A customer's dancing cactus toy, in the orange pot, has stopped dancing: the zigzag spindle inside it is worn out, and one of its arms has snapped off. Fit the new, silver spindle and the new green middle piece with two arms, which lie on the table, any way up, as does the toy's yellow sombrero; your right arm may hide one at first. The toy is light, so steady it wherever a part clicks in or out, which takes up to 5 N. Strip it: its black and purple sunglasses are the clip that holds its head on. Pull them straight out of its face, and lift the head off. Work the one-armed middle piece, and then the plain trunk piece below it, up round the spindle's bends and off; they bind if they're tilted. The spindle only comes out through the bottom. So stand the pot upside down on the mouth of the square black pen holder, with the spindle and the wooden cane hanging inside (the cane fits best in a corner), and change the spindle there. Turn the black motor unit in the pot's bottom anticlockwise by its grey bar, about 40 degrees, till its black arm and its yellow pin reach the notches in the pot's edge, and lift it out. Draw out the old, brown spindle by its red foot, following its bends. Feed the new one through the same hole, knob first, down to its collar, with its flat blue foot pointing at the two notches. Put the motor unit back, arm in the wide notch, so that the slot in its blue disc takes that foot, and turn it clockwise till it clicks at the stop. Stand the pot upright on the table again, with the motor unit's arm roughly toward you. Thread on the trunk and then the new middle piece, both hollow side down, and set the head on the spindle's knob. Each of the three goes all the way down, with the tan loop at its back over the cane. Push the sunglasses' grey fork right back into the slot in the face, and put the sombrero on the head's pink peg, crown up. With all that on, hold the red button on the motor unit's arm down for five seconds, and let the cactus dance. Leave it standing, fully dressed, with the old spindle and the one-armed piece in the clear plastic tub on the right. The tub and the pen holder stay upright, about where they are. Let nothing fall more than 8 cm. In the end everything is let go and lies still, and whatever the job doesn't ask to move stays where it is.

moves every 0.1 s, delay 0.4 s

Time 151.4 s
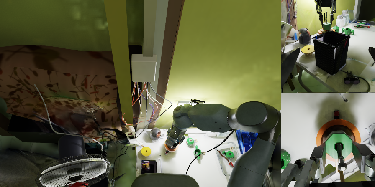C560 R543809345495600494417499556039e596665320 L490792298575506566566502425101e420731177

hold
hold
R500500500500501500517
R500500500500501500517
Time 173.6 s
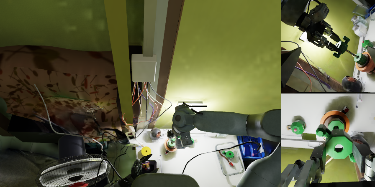C560 R543787346497599511401499484039e607656310 L519765315580497560542575448097e387738222

L501500498495501496500
hold
hold
hold
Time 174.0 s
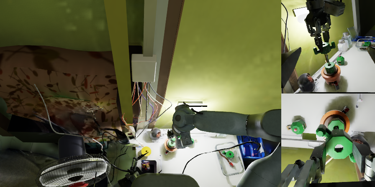C560 R543787346497599511401499484039e607656310 L518766316578498562561520423097e387738222

hold
R500503500
R500505500500499500490
R500505500
R500505500
R500506500
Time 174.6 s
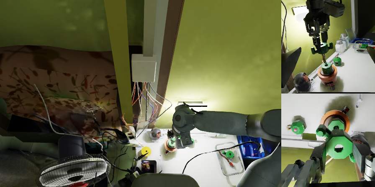C560 R543788346497599511401499484039e607656310 L518766315579497562561517423097e387738222

R500506499
R500506499
R500507500
R500507500
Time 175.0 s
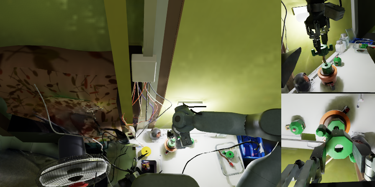C560 R543790346497599511401499483039e607658311 L518766315579497562561517423097e387738222

R500507500
R500506500
R501506499
R500505500
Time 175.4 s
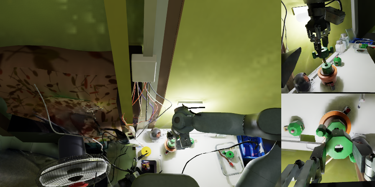C560 R543793346497599511401499483039e607659312 L518766315579497562561517423097e387738222

R500505500
R500506500
R500507499
R500507499
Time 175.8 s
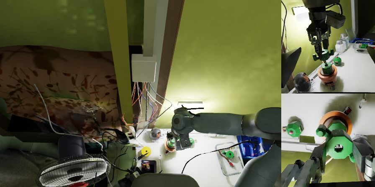C560 R543795346497599511401499483039e606661313 L518766315579497562561517423097e387738222

R500506500
R500506500
R501505501
R503505503
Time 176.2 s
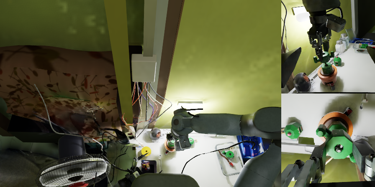C560 R543798346497599511401499483039e606662314 L518766315579497562561517423097e387738222

R503505504
R503505503
R503504503
R503503502
